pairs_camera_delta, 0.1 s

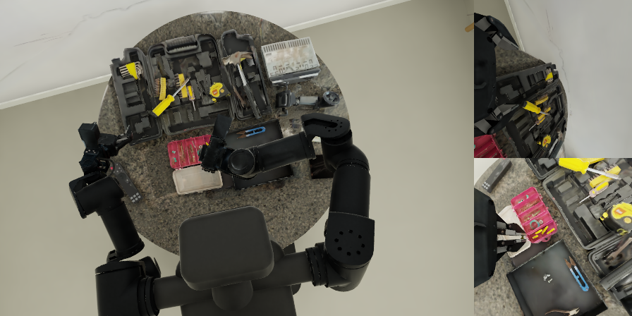R -89 2 1174, -10 7 99, 95 30 8, 9. L -411 -116 1136, 9 -76 64, 99 10 -2, 107. Camera 1270, 0 -7 -100

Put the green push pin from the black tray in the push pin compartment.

R: position x=-27 y=-8 z=+2 rotation rx=+0.7 ry=-3.2 rz=-6.2 grip=-9
